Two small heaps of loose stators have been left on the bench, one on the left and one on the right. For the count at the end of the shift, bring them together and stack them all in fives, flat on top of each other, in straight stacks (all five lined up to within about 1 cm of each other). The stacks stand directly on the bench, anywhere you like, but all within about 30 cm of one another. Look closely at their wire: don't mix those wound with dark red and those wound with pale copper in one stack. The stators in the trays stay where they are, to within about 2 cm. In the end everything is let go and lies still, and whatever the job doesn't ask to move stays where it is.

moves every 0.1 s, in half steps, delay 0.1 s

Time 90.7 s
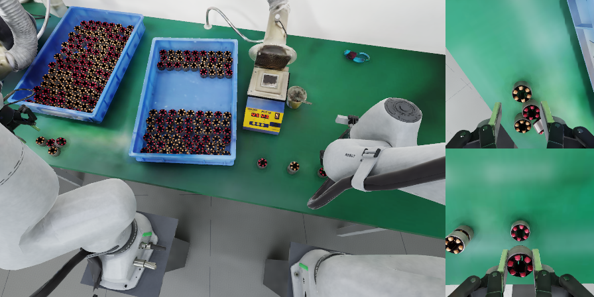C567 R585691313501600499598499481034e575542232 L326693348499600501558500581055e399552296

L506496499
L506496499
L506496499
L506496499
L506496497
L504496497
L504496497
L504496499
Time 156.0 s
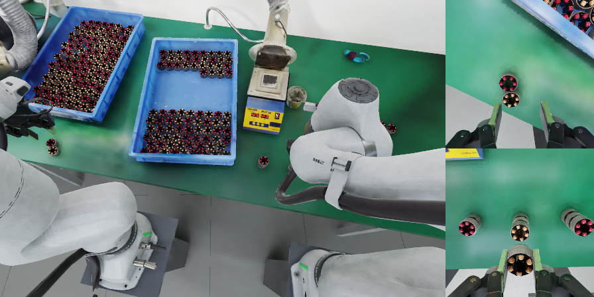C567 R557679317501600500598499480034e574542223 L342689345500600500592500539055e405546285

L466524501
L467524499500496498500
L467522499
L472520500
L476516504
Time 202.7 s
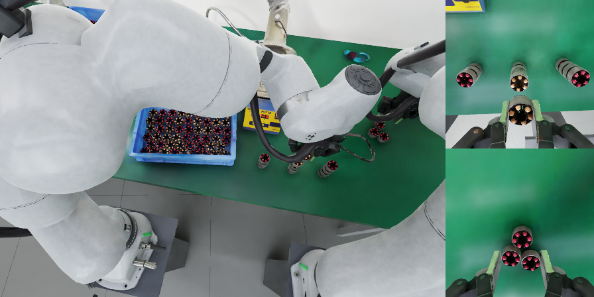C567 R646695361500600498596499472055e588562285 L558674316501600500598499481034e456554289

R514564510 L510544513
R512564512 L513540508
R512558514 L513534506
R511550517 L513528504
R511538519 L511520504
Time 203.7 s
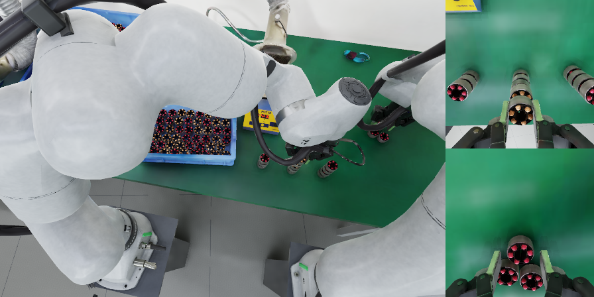C567 R647706360501600497596498472055e590566289 L559684317499600499598501481034e460557293

R506520515 L504506501
R506516513 L502504502
R506516513
R506516513
R506516513
R506516513
R506514511
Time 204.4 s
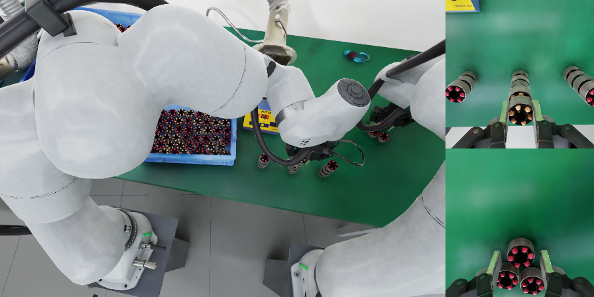C567 R646707360501600498596499472055e590567290 L559684318500600500598500481034e460558293

R505512509 L496502499
R505506507 L496500499
R505502507 L496498501
R505500507 L494498501
R503498506 L494498501
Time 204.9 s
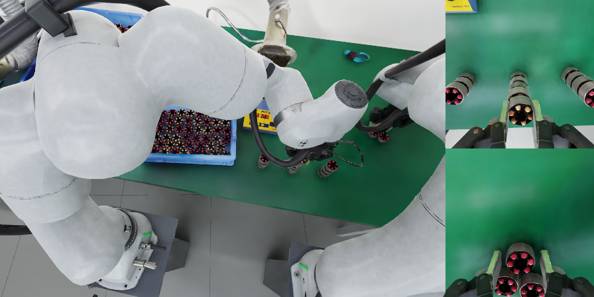C567 R647709361501600499596499473055e591568291 L559685318501600500598499481034e460558293

R503500506 L494498499
R503500506 L494498499
R503500506 L494498499
R503500506 L494498499
R503500506 L494498501
R503500504 L494498501
L494498501
L496498501
L496498501
L496498501
L496498501
L496498501
L496498501
L496498501
L496498501
L496498501
hold
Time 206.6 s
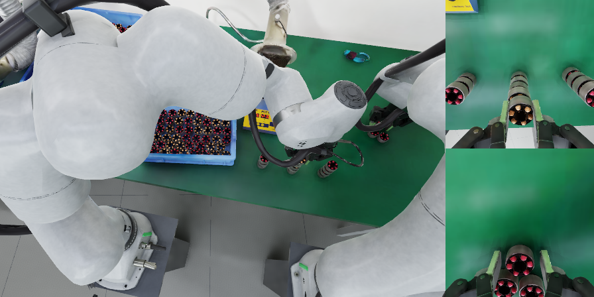C567 R647709362501600499596499473055e591568291 L559685318501600500598499481034e460557293

hold
hold
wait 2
R500500500500500500460 L502498500498500502529
R500500500500500500460 L502498500498500502529
R500500500500500500460 L502498500498500502529
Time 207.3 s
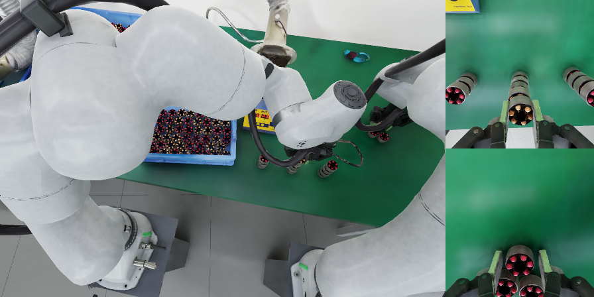C567 R647709362501600499596499473042e591568291 L559685318501600500598499481041e460557292

R500500500500500500460 L502498498498500502521
R500500500500500500466 L502498498498500502512
R500500500500500500466
R500500500500500500466
hold
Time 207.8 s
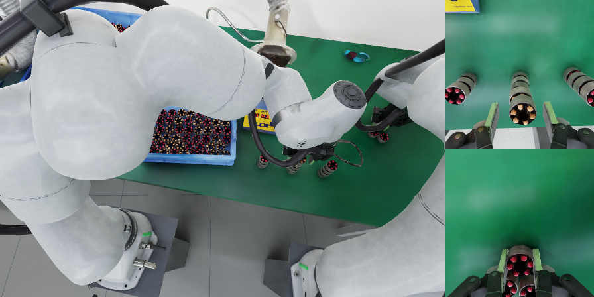C567 R647709362501600499596499473035e591568291 L558685318501600500598499481063e460557292

hold
L504498499
L504498499
L504500499
L504500499
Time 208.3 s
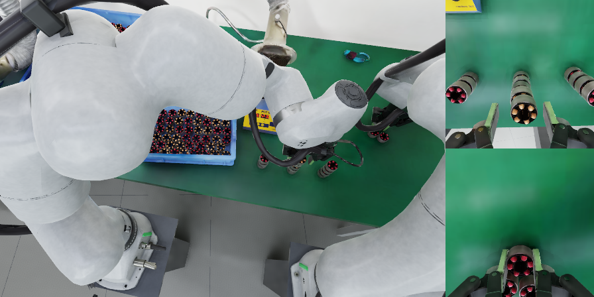C567 R647709362501600499596499473035e591568291 L558684318500600500598500481063e460557292

R500474500 L504476497
R500450500 L504452497
R490418489 L488422504
R477390479 L471402507
R454394461 L444414515498502498528
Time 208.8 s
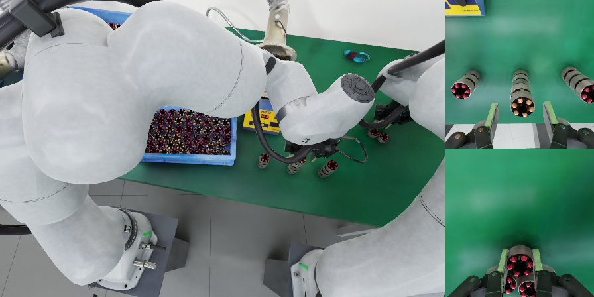C567 R648703363500600500596500472035e590565288 L558677319499600501598501483063e457555290

R434410441 L420434522497502496528
R422432427496498499490 L405460525497504496526
R415448418 L394476524498504498517
R414454416 L392480525498504498507
R419454419 L398482522
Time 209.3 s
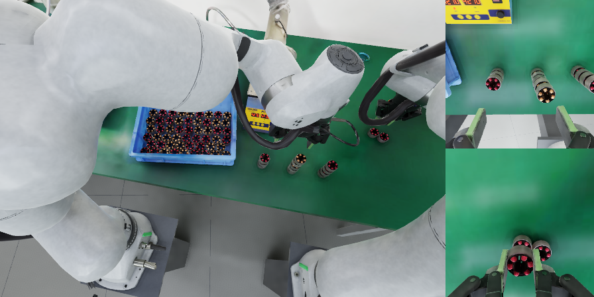C567 R638691356499600500597501475035e585556277 L545667325499600501599501483091e447548282

R419452421499500496490 L398480524
R421452421 L399480526
R422452425501498496490 L401480527
R422454425 L399480528
R422456427 L397482528
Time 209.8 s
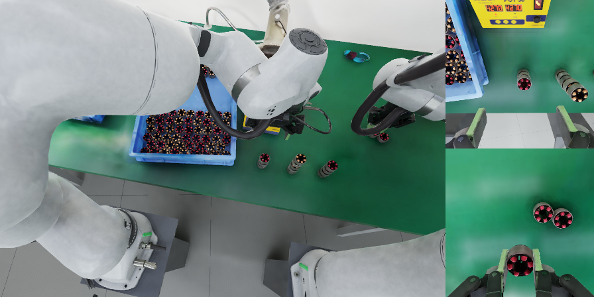C567 R625685346499600498597500476035e581548264 L529663331499600500598501483091e439544275

R422458427 L399484528
R420460427503498495490 L399486528
R418460428 L399488526
R418462430 L401490525
R416464428504498497490 L401490525
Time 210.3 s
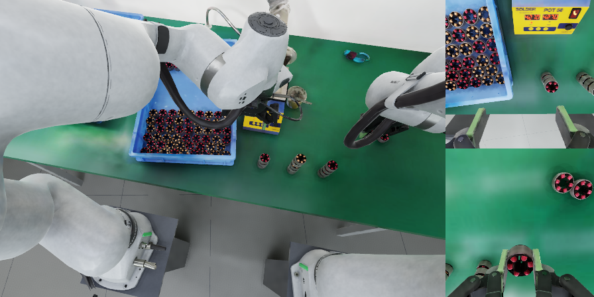C567 R613680336500600497597500478034e579544250 L512660337499600501598501483091e431542267

R414466426 L399492526
R416468426 L403494525
R416470426504498497490 L401496525
R418470426 L401498525
R420472425 L404498523
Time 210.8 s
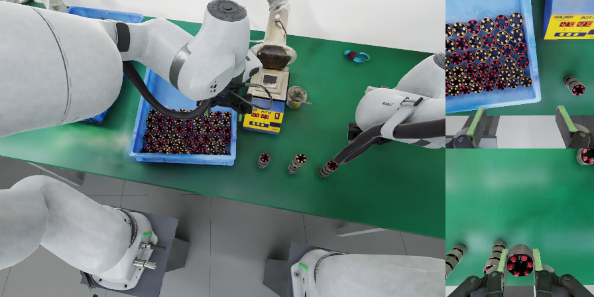C567 R601677327499600498598500479034e577542236 L496659343499600501598501483091e426542262

R427476430 L404500523
R433480435503498495490 L403502525
R443482442 L405504525
R454486450 L403506525
R461488457 L403508527
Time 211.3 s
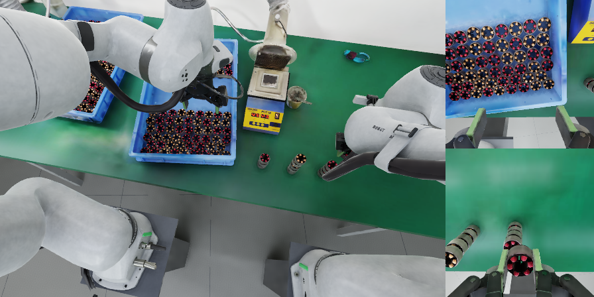C567 R589675318498600498598501481035e575543221 L478658350500600500599500483091e422542258

R468488462 L409508526
R477490469 L430508519
R484492476 L440508517
R491494481 L448508514504506501500
R493494483 L450510516504506501500
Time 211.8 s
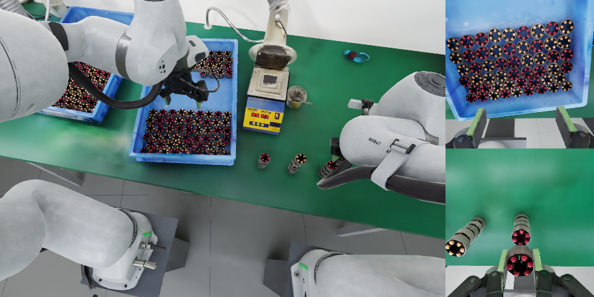C567 R585674315498600499598502481035e575544216 L466659354501600499599499484091e421542257

R494494485 L452510515
R496494484 L458508515
R496494486 L463508512
R496494486 L467508511504504499500
R496494486 L467508511504504499500
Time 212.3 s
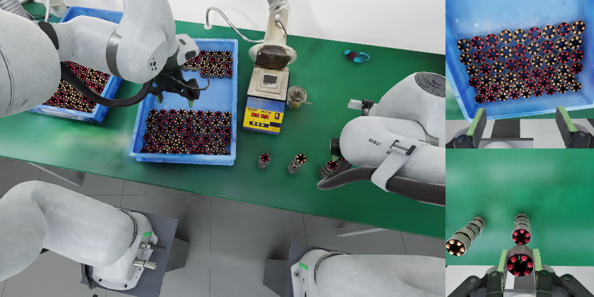C567 R585674315498600499598502481035e575544215 L461660355500600498599499484091e420542258

R496494486 L468508513504504499500
R496494486 L470508513504506499500
R494496487 L475508510504506499500
R495496491 L481508507504506499500
R495498493 L485508506504504501500
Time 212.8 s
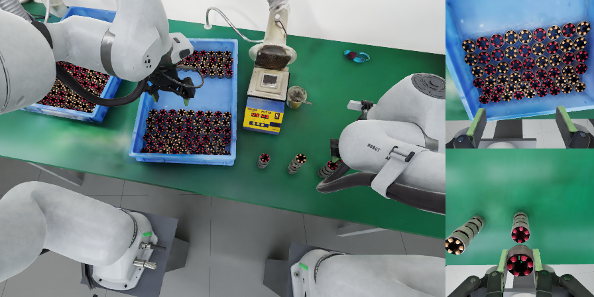C567 R585673314500600499598500481035e575544214 L458660356501600498599499484091e420542258

L487508506504504501500
L487508506504504501500
L488508504504504499500
L488508504504504499500
L488508504504504499500
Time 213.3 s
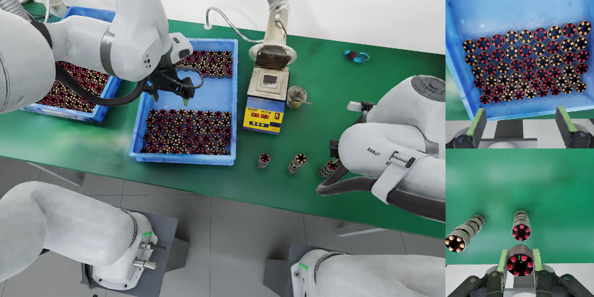C567 R585673313501600500598499480035e575545212 L458660356501600498599499483091e420542258

L489508506504504499500
L489508506504504499500
L491506505504504499500
L491506505506504499500
L493506505506504499500
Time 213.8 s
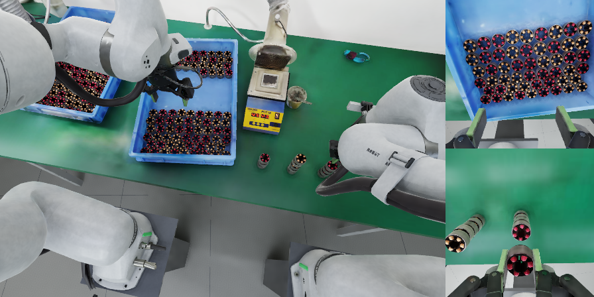C567 R585673313501600500598499480035e575545212 L457660356501600498599499483091e420542258

L493506505
L493504505
L493502505
L492502503
L494502503
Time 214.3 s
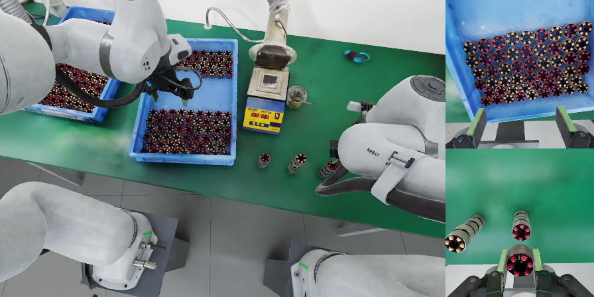C567 R585673313501600500598499480035e575545212 L457660357501600499598499482091e420542258

L494502503
L494502503
L494502501
L494502503
L496500501
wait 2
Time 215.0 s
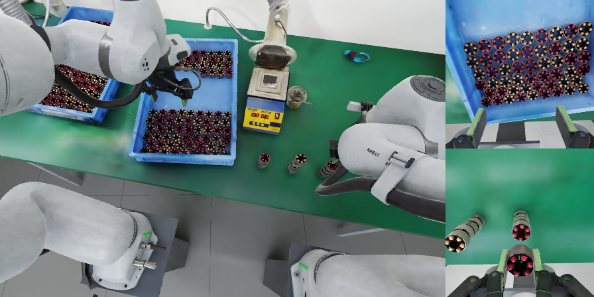C567 R585673313501600499598499480035e575544213 L456660357501600500598499482091e420542257

hold
R503520510
R505536517
R505544521
R505550521
R505550517
R504544516
R504538514
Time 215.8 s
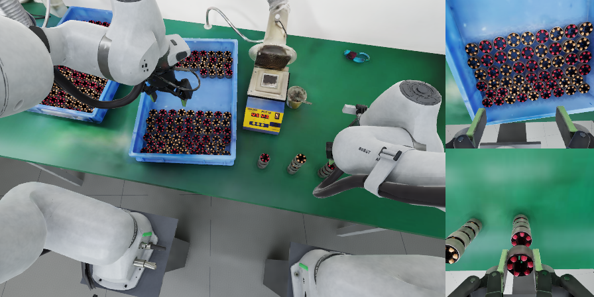C567 R585680314501600498598498481035e575543220 L456660357501600500598499481091e420542257

R504526512
R503524510
R503522510
R503520510
R503518508
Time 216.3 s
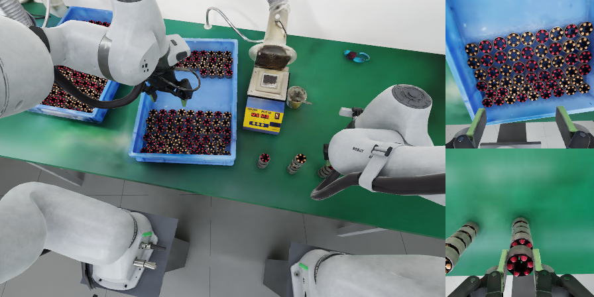C567 R585683315502600498598498481035e575542225 L456660357501600500598499481091e420542257

R503514504
R502510502
R502508500
R502508502
R503506504
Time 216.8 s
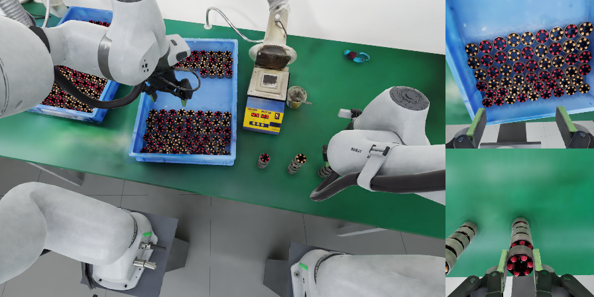C567 R585685314502600497598498481035e575542227 L456660357501600500598499481091e420542257

R503506506
R503504506
R503504506
R503506506
R503506506
R503504506
R503504506
R503504506
R503504506
R503504506
R503506504
R502504502
hold
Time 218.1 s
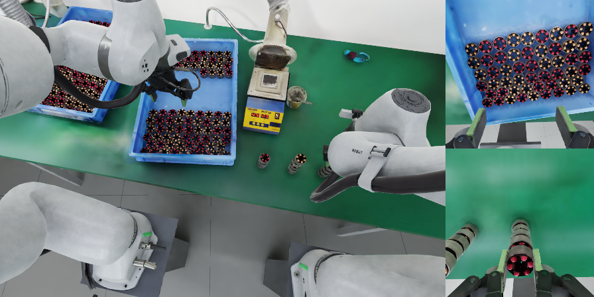C567 R585685315501600499598499480035e576542227 L456660357501600500598499481091e420542257

hold
hold
R500502502500498500528
R500502502500498500528
R500502500500498500528
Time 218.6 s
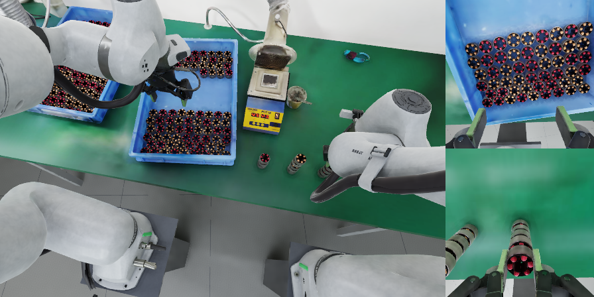C567 R585685315501600499598499480043e576542227 L456660357501600500598499481091e420542257

R500502500500498500519
R500502500498498500510
hold
hold
hold
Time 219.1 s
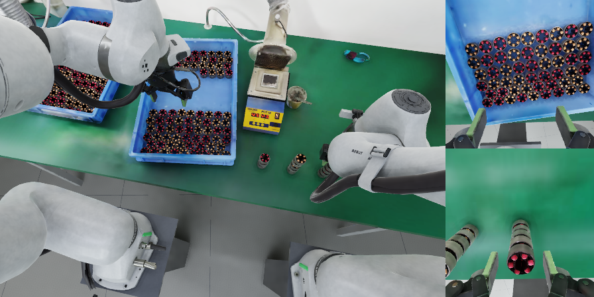C567 R585685314501600499598499480062e576542227 L456660357501600500598499481091e420542257

hold
hold
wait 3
R502474502
R502448502
R516422510
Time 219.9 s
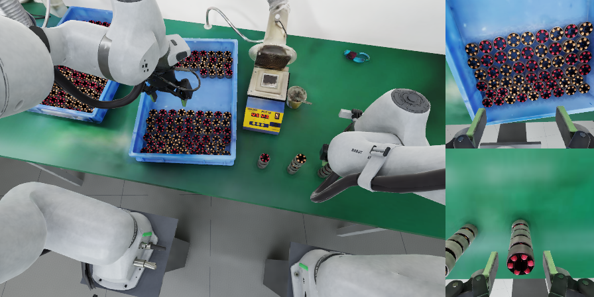C567 R585684315501600498598498481062e576542226 L456660357501600500598499481091e420542257

R531402516502498502500
R552420524504486501493
R573446529502476502493
R579472526500472500495
R587496529498468498500
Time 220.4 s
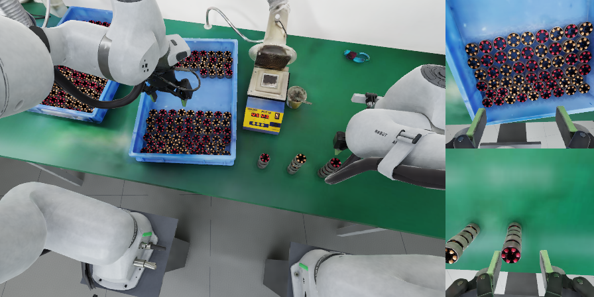C567 R593672321499600501599501490055e577543222 L456660357501600500598499481091e420542257

R590512535497466496500
R588522535495466495500
R587530541497464494500
R586536548497464494500
R578538549499466496500
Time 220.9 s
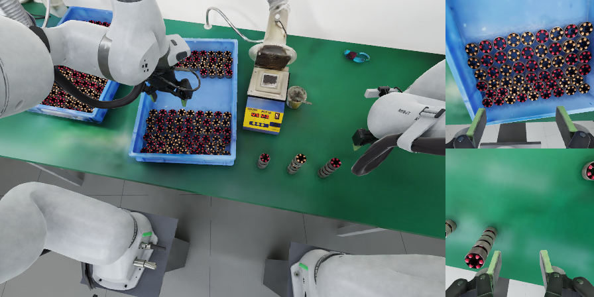C567 R608674326500600500599500512055e579542232 L456660357501600500598499481091e420542257

R577540551500466498500
R577542555500464498500
R573538552500466498500
R575540553500464498500
R577540555500464498500
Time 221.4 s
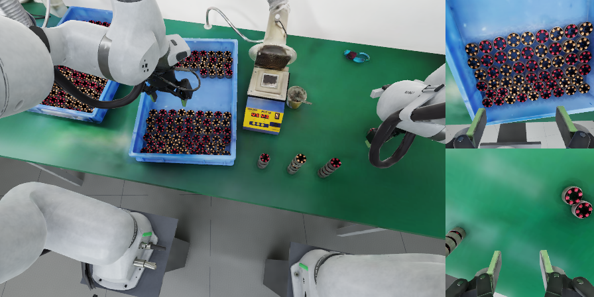C567 R622680333500600500594500534055e581544249 L456660357501600500598499481091e420542257

R573540554500466500500
R577542553500466498500
R581544550500466498500
R578542547500468498500
R558534538502478500500
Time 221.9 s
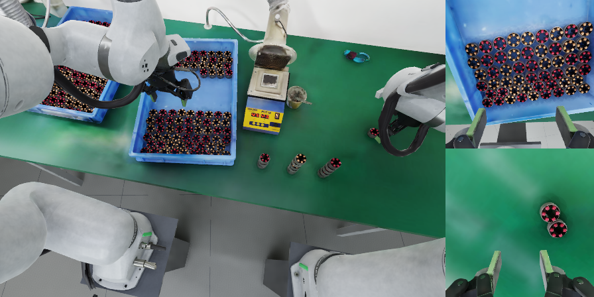C567 R635686340501600499584500555055e581548264 L456660357501600500598499481091e420542257

R548532533502482500500
R537528531502484502500
R533524529502484502500
R528522526502488502500
R524520523502490502500
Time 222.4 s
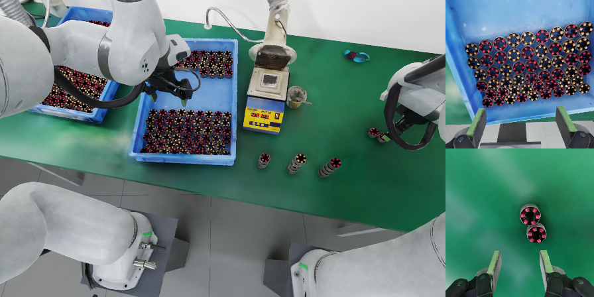C567 R643691344502600499577499564055e583553273 L456660357501600500598499481091e420542257

R517518520502492502500
R515516518503492504500
R513514518503494504500
R513514518503494504500
R510512515
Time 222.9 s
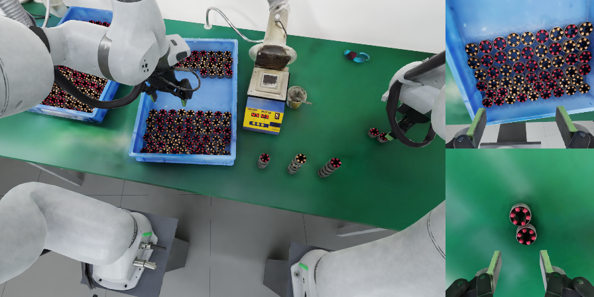C567 R647693346502600499572499569055e585555277 L456660357501600500598499481091e420542257

R504510512
R499508508
R497504507
R495504507
R497502505
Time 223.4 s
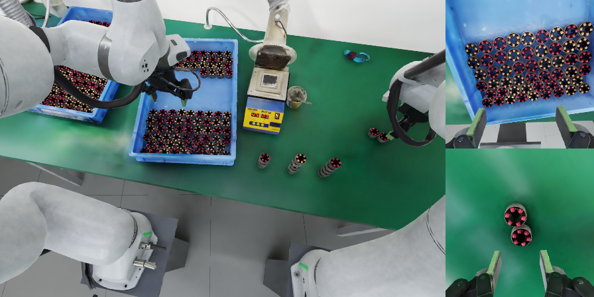C567 R648694347502600499572499570055e585556278 L456660357501600500598499481091e420542257

R497502505
R496502503
R496502503
R496502503
R496502503
R496502503
R496502501
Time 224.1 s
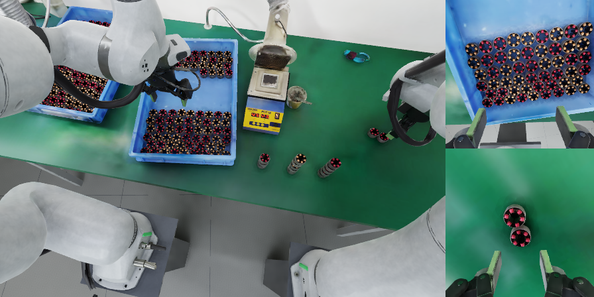C567 R648694348502600500572499570055e586556278 L456660357501600501598499481091e420542257

hold
hold
hold
hold
R501526504
R503544508
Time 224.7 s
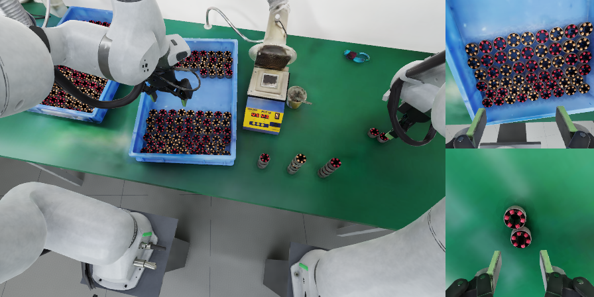C567 R647694348501600500572499569055e586557279 L456661357501600500598499481091e420542257

R506554511
R510556511
R512552510
R511544508
R509536507
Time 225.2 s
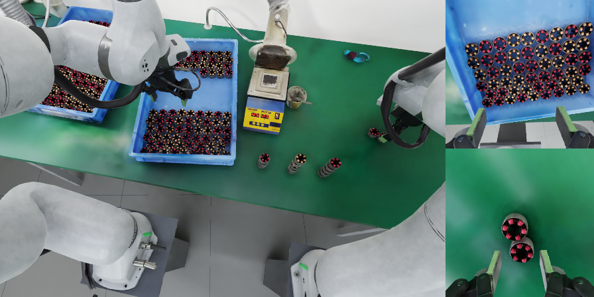C567 R647704348499600499572502569055e588561284 L456661357501600500598499481091e420542257

R509524507
R509518507
R509516507
R509518505
R509514503
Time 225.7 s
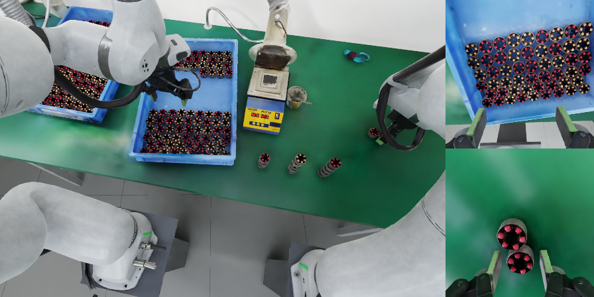C567 R647708349499600499572502569055e589563286 L456661357501600500598499481091e420542257

R506510501
R506504499
R504500499
R504498499
hold
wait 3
